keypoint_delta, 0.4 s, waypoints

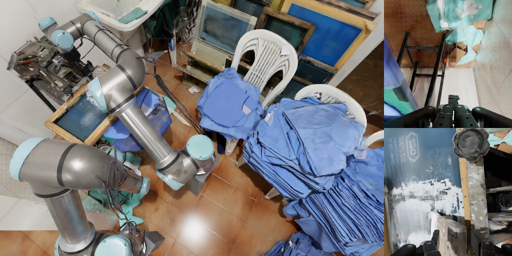R -580 971 779, 22 96 -16, -77 27 59, 49. L -509 1090 388, -60 70 38, -53 0 -85, 0. Camera 1081, 0 91 42, 100 0 0

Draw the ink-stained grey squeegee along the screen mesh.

R501504499503500497496502502 L495501503500500500500500500
